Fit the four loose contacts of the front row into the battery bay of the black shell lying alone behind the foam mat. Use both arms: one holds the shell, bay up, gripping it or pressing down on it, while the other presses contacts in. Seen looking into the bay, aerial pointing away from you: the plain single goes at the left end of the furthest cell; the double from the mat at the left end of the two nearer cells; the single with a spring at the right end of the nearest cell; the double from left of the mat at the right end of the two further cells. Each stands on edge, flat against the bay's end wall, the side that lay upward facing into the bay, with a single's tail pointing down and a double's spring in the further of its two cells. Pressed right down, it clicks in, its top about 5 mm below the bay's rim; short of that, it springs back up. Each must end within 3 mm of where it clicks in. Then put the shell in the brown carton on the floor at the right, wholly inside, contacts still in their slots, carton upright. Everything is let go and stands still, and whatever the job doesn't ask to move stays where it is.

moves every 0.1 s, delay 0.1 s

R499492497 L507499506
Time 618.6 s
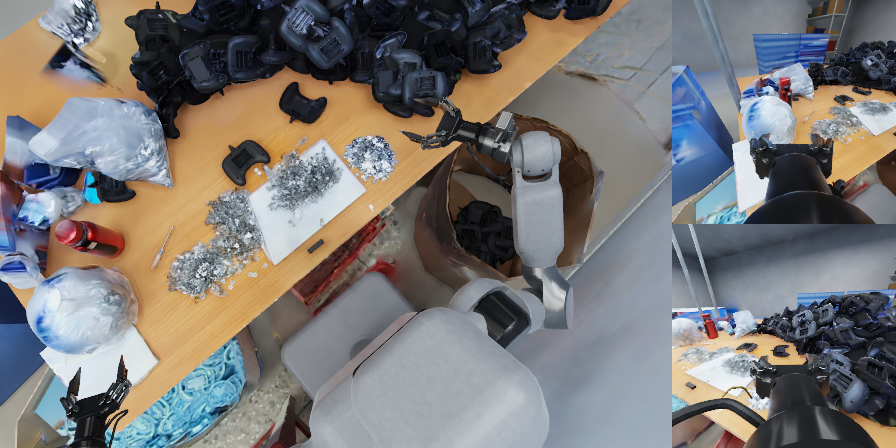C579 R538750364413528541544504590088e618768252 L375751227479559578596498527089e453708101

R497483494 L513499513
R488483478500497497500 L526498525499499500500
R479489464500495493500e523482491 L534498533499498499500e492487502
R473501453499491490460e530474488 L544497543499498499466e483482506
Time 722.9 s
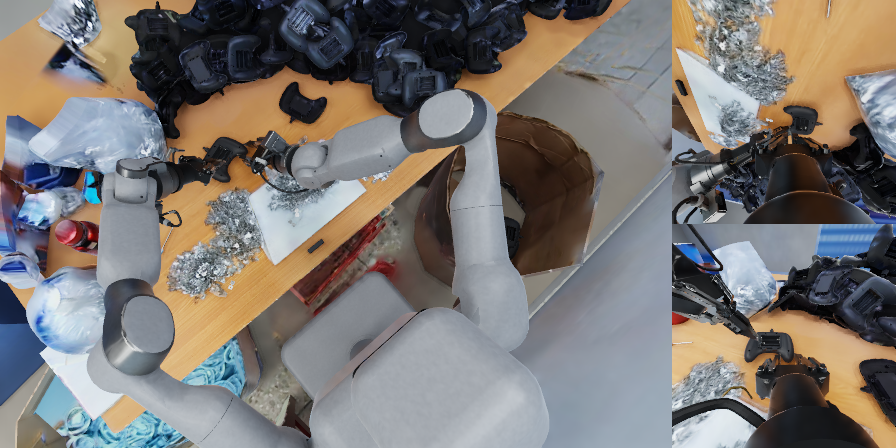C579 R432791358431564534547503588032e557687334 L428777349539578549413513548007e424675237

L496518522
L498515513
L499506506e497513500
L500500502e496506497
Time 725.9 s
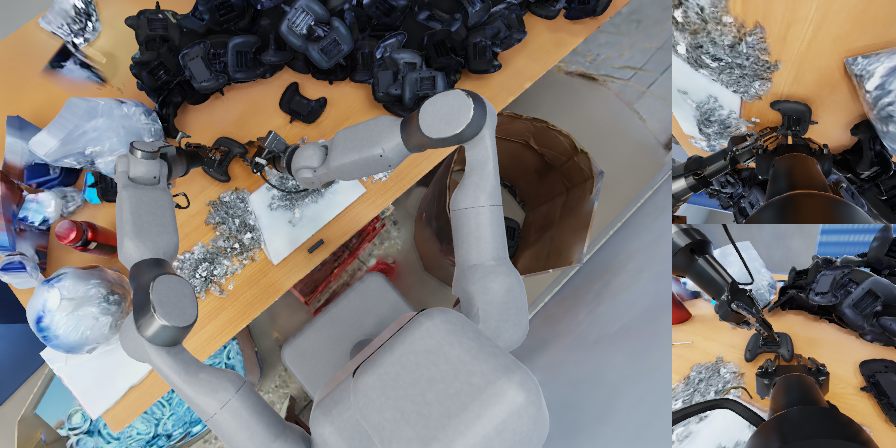C579 R432791358431564534547502588032e557687334 L427785358535580548413510548007e428686245

L503505501
L503508501
L502506501
L503505501
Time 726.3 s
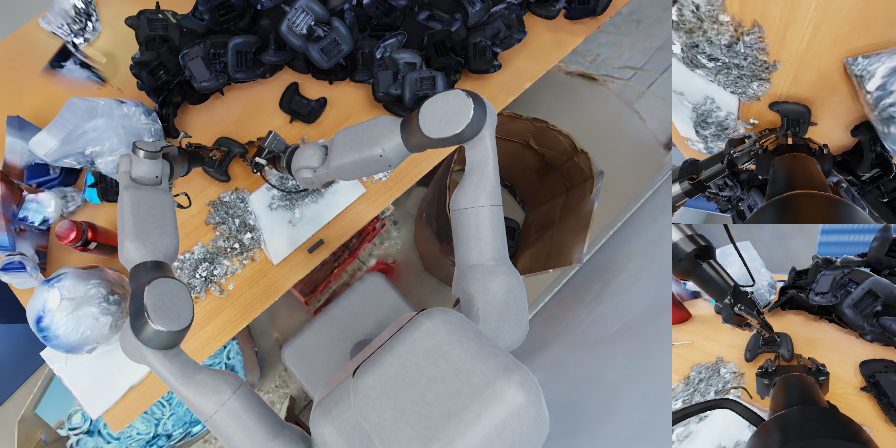C579 R432791358431564534547502588032e557687334 L427786358534581548412509547007e426689244

L503505501
L502506500e495510496
L501507499e493511495
L502505500
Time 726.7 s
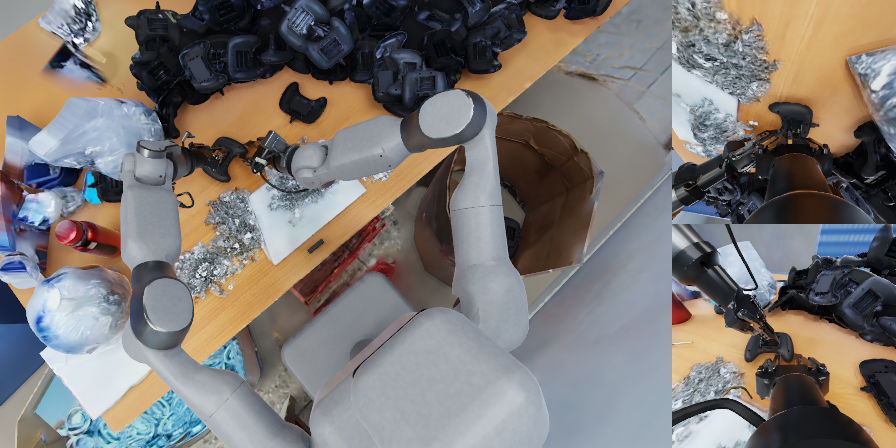C579 R432791358431564534547502588032e557687334 L428788359534581547413508548007e426691244

L500506499
L499506498
L499505498
L499505498
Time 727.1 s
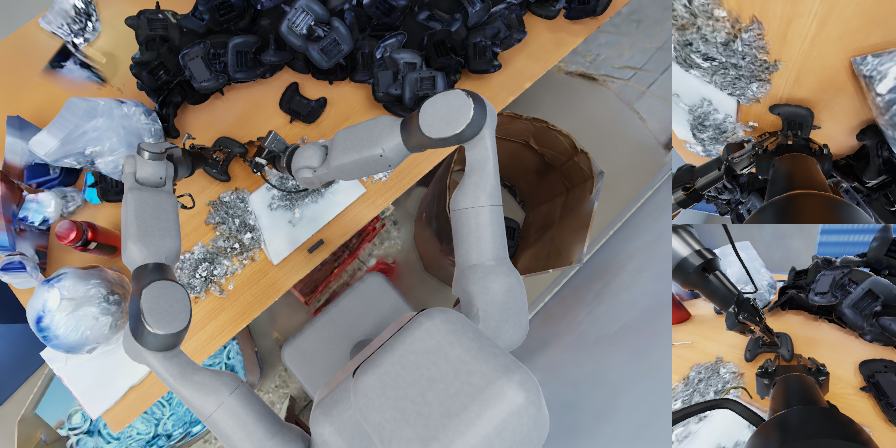C579 R432791358431564535547502588032e557687334 L428789359534581548412509547007e425693243

L499505498e496507496
L499504498e496507496
L500503499
L499503499
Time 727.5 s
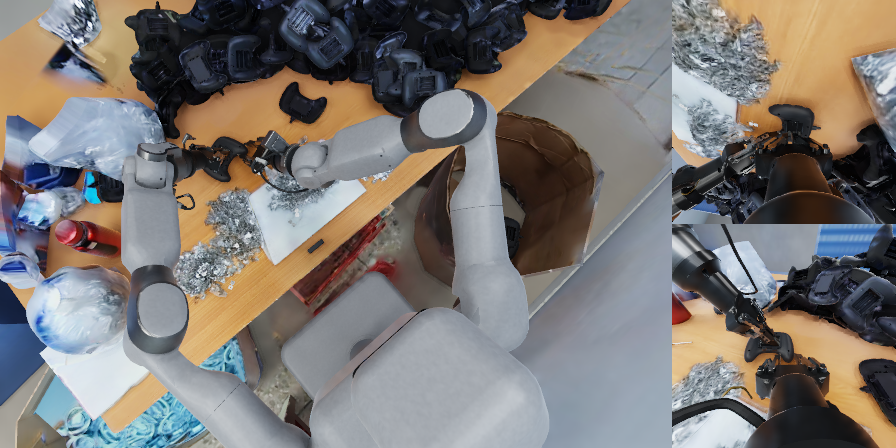C579 R432791358431564535547502588032e557687334 L429789359534581548413509548008e424694242

L499503498
L499503498
L499503498
L499503498
L499503498
L499503499
L499503499
L500503499
L500502499
L500502499
L499502499
L499502499
L500502499
L500502499
L500502499
L499502499
L499502499
L500502499
L500502499
L500502499
L499502499
L499502499
L500503499
L499503499
L499503498
L499502499
